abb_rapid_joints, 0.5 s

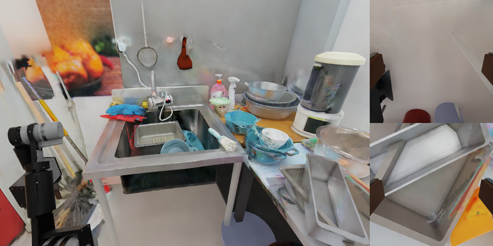R joints 11 44 45 -113 101 130 29, 445 -450 483, 32 -2 -95, 59 -78 22, 74. L joints -131 -109 81 -105 33 142 -71, 549 477 165, -2 0 -100, 100 3 -2, 74. Torso joints 406. Base. Head 0 28. Camera 123 2 727, 89 -1 -46, 0 -100 1
T_ROB_R: MoveAbsJ [11.2,43.8,45.5,-112.5,101.4,130.0,29.0], vmax, fine, tool0;
T_ROB_R: g_MoveTo 74.0;
T_ROB_L: MoveAbsJ [-131.2,-108.5,81.0,-104.9,33.0,142.0,-70.6], vmax, fine, tool0;
T_ROB_L: g_MoveTo 74.0;
Set_torso [406.0];
Set_base [0.0,0.0,0.0];
Set_head [0.0,28.2];

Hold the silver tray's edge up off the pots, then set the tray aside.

Set_base [5.8,-6.0,0.3];
